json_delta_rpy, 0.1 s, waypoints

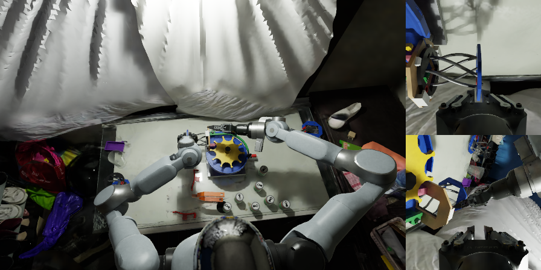R 541 -24 283, 29 91 -28, -31 37 88, 18. L 577 82 178, 69 0 -72, 0 100 0, 14. Camera 14 46 1230, 46 -3 -89, -8 -100 0

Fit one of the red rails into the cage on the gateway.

{"right": {"position": {"x": 0.3, "y": -0.2, "z": 0.0}, "rotation": {"roll": 0.0, "pitch": -0.1, "yaw": 0.0}, "grip": 0.17}, "left": {"position": {"x": -20.9, "y": -0.7, "z": 21.0}, "rotation": {"roll": 0.0, "pitch": -0.2, "yaw": 0.0}, "grip": 0.13}}
